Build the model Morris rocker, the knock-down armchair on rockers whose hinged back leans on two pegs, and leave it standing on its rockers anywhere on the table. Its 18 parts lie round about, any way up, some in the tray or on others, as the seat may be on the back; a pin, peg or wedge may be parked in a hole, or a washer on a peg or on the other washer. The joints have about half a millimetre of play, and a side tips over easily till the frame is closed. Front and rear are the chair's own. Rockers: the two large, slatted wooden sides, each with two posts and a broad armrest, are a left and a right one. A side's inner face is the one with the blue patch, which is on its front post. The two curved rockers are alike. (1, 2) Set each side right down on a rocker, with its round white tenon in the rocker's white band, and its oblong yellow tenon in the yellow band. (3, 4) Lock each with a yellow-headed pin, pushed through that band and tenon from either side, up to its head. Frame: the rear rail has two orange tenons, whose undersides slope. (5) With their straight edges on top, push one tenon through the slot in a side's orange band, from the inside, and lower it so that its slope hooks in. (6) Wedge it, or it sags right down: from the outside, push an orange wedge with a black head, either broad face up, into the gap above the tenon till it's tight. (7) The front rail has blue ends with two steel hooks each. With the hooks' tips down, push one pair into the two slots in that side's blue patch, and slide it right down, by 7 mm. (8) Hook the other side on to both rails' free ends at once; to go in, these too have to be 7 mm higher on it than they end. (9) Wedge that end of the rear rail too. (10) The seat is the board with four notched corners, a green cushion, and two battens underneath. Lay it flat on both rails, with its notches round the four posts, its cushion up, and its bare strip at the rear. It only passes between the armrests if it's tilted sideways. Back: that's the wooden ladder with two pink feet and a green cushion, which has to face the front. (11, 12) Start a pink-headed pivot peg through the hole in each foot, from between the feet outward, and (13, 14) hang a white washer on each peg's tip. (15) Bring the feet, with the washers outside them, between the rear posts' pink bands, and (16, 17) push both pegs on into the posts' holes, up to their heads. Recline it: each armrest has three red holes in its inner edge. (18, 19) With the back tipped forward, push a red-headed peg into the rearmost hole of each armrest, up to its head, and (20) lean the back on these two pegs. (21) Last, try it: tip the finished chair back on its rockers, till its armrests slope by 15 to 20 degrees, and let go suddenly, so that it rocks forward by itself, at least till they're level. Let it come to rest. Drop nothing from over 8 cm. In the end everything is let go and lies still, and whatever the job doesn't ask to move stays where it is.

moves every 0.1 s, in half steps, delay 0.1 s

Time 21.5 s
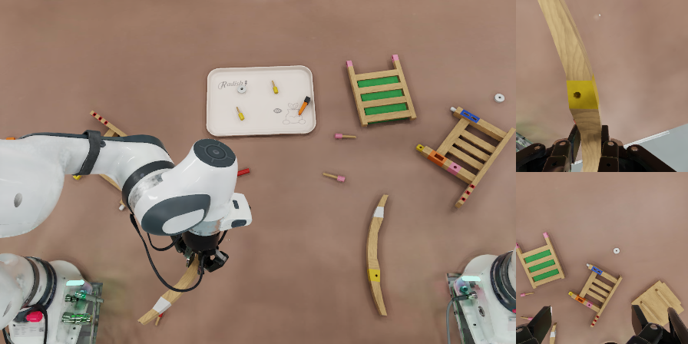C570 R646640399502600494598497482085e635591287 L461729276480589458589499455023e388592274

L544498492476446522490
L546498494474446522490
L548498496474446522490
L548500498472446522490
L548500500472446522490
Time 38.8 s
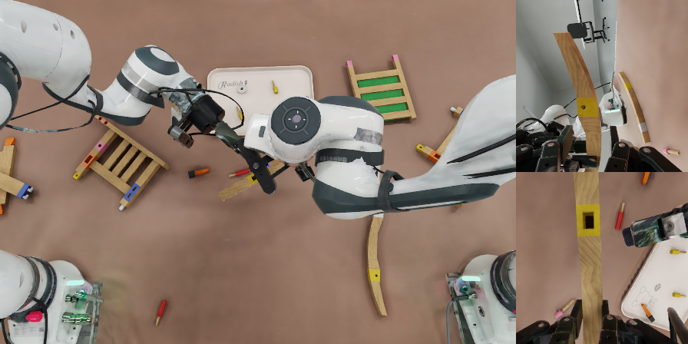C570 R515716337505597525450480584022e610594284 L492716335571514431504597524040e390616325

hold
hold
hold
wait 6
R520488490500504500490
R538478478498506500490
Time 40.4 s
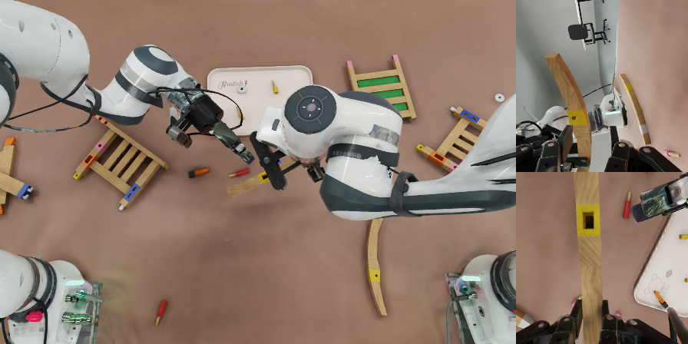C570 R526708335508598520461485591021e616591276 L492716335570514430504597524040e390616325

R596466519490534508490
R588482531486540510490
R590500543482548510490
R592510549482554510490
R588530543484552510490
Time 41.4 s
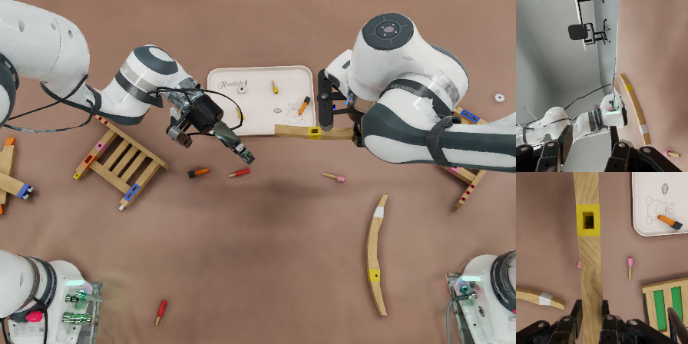C570 R553711348509600503506496600021e624590273 L492716335570514430504597524040e390616325

R530602504494528510490
R528606504496524508490
R524608504496524508490
R518580502498518506490
R518580502500516506490
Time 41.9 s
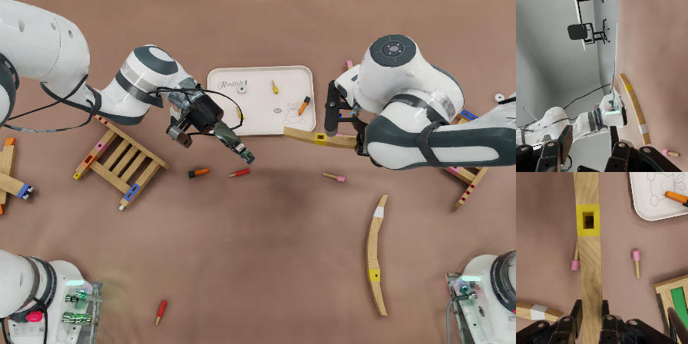C570 R558729348507600499517500599021e620591281 L492716335570515430504597524040e390616325

R518582504502514504490
R520586506502514504490
R522590504502512504490
R520586504502512504490
R518568506502510502490
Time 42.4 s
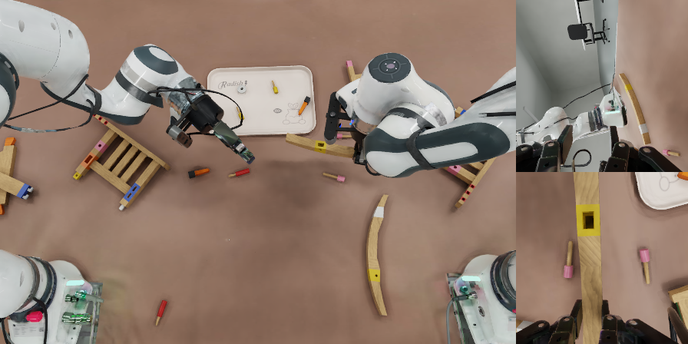C570 R559743348506600497521501598021e615594291 L492716335570515430504597524040e390616325

R514558504502508502490
R510546504504508502490
R506534506504508504490
R506528506504506504490
R506526506504506504490
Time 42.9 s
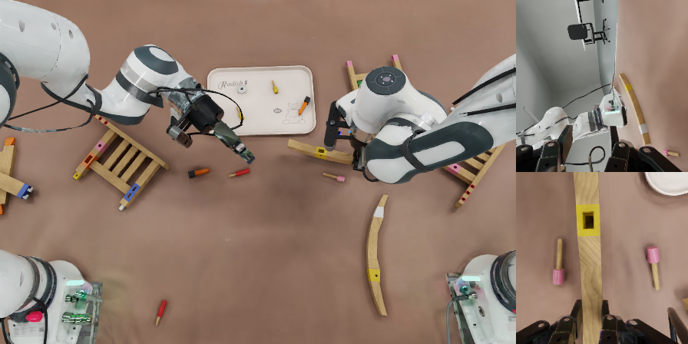C570 R560752348506600497522502597021e612597298 L492716335570514430504597524040e390616325

R506524506504506502490
R504518504504506502490
R502518504504506504490
R500518504504506504490
R500518506504506504490
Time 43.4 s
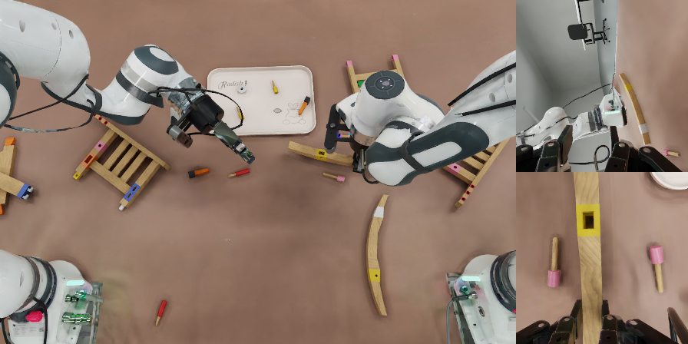C570 R561755348506600497522501597021e611598300 L492716335570514430504597524040e390616325

R502518504504506502490
R500514504504506502490
R498512504504506504490
R496508504504506504490
R496506504504506504490
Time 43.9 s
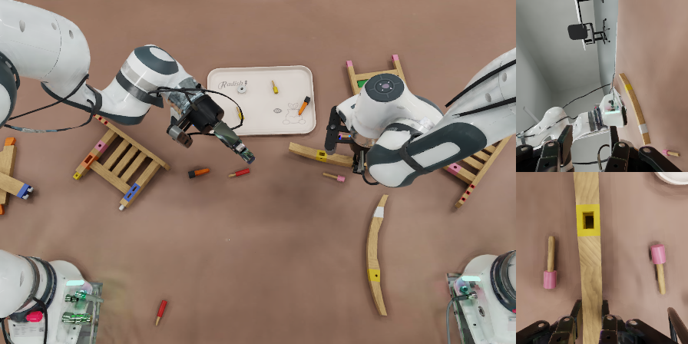C570 R561757348506600497523501597021e610599302 L492716335570514430504597524040e390616325

R498504504504506502490
R498504504504506502490
R498504502
hold
hold
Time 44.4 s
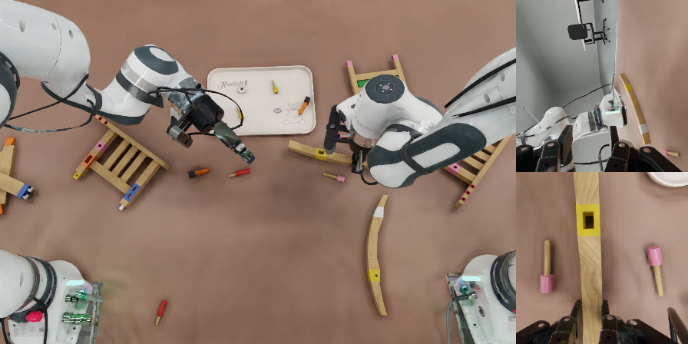C570 R561757349505600499525500597021e610600302 L492716335570514430504597524040e390616325

hold
R504498498
R504498498
R504498496
R502498496
R502498496
R504498496500498500516
R502498496500498500516
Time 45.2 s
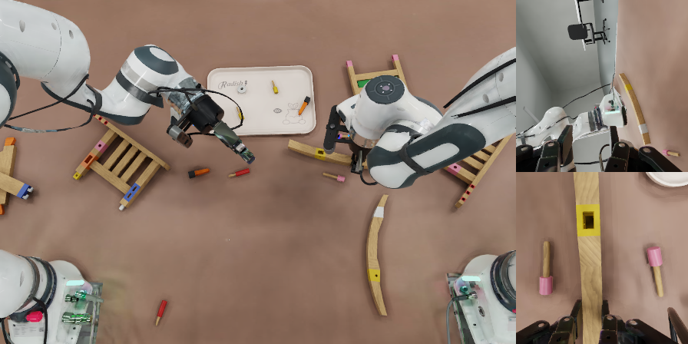C570 R561757349505600499525500597021e610600303 L492716335570514430504597524040e390616325

R502498496500500500516
R502498496500500500511
hold
hold
hold
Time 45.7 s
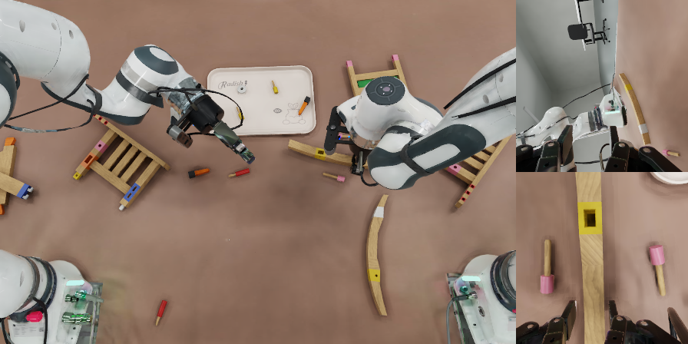C570 R561758349505600499525500597037e610600303 L492716335570514430504597524040e390616325

hold
hold
hold
hold
R500494502
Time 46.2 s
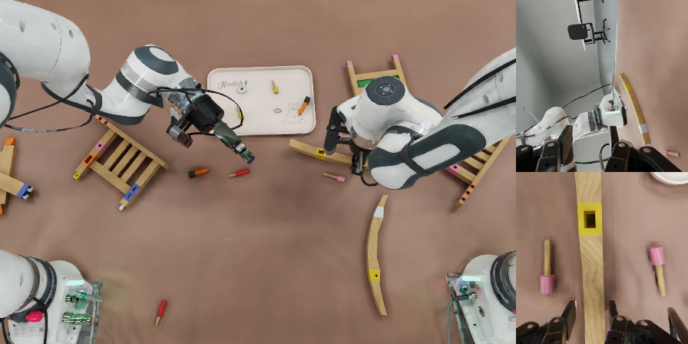C570 R561758349505600499525500597037e610600302 L492716335570514430504597524040e390616325

R500492500
R500488500
R500486500
R502484498
R504484496
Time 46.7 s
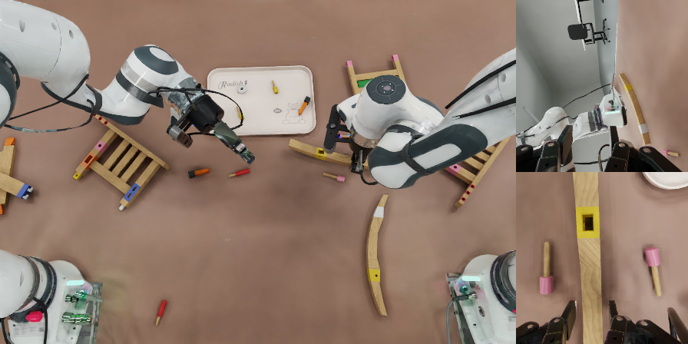C570 R560756350505600500525499597037e611599301 L492716335570514430504597524040e390616325

R504476492
R504470490
R504458490
R504448490
R504446490494500500500
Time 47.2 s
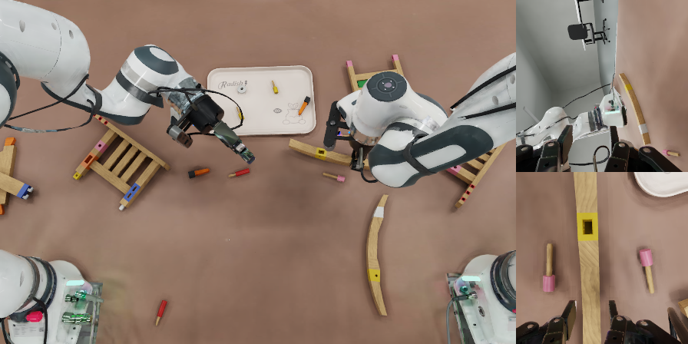C570 R560751350505600501525497597037e612597298 L492716335570514430504597524040e390616325

R506448490494500500500
R508464490494498500500
R508480490492498502500
R508494490492498502500
R508500492492498502500
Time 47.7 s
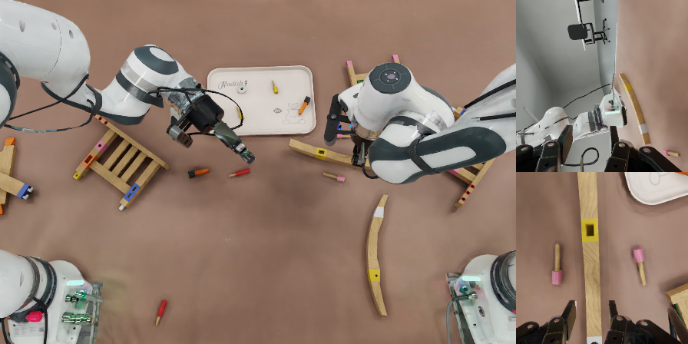C570 R560744350505600502525497597037e615594292 L492716335570514430504597524040e390616325

R506502492492500500500
R504500492492500500500
R502500494494498500500
hold
hold
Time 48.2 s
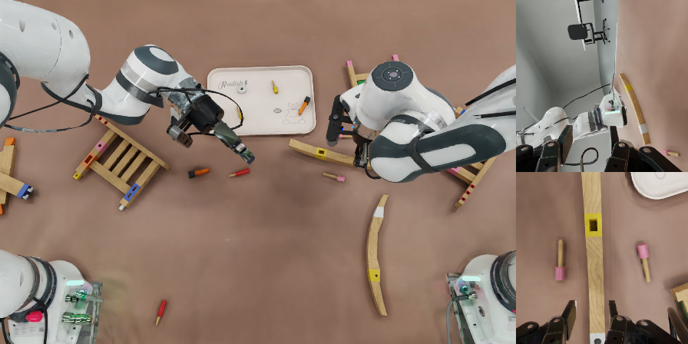C570 R561745349505600499525500597037e615594292 L492716335570514430504597524040e390616325

hold
R498498502
R496498504
R498498504
R498498504
R498498504
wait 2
